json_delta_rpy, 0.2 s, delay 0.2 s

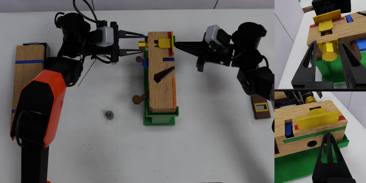R 452 -60 143, 30 94 -16, 95 -31 0, 0. L 449 40 159, 1 -100 -7, -96 1 -26, 33. Camera 75 57 913, 30 0 -95, -2 -100 0

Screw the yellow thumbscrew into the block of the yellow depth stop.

{"left": {"position": {"x": -0.4, "y": 0.0, "z": 0.4}, "rotation": {"roll": -1.4, "pitch": 0.3, "yaw": -0.5}, "grip": 0.36}}
